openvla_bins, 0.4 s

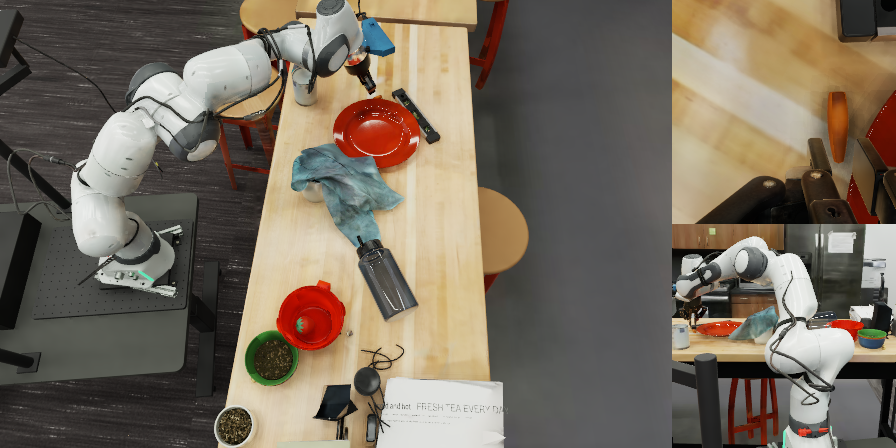R 103 -416 1316, 34 29 89, 40 82 -42, 20. Camera 1040, 0 -45 -89

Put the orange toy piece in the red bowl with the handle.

137 129 127 126 115 117 60
